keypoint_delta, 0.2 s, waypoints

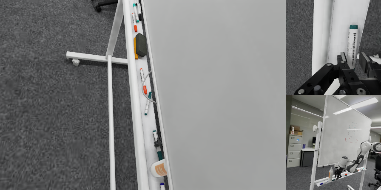R 285 661 175, -28 96 -6, 94 28 21, 30. Camera 708, 27 84 48, 95 -31 0

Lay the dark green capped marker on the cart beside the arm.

R498504499498499498506501500
